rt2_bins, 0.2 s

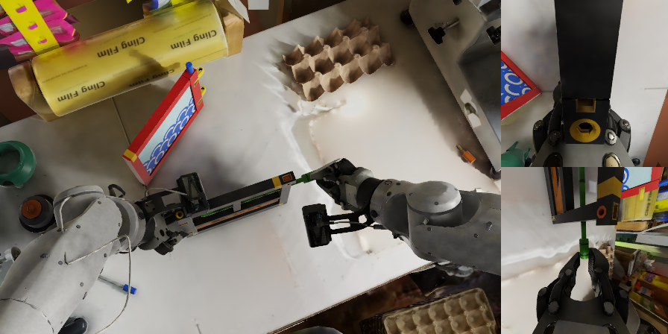R 414 -225 115, 66 37 -65, 72 -6 69, 15. L 434 47 69, -1 -46 -89, -100 3 0, 19. Camera 200 2 1063, 28 -12 -95, -39 -92 0

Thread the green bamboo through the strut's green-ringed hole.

0 128 132 128 128 128 128 255 128 128 128 128 128 128 246
